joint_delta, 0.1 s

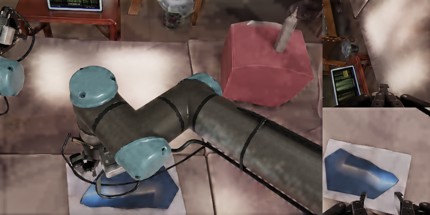R joints 129 -80 97 -107 -90 15, 344 84 211, 0 0 -100, -41 91 0, 50. L joints 81 -77 102 -159 -101 -78, 709 339 298, 64 -30 -71, -65 30 -70, 0. Camera 47 31 868, 59 -12 -80, -5 -99 11

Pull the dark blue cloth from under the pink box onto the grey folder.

R500499500499500500499 L500500500500500500501
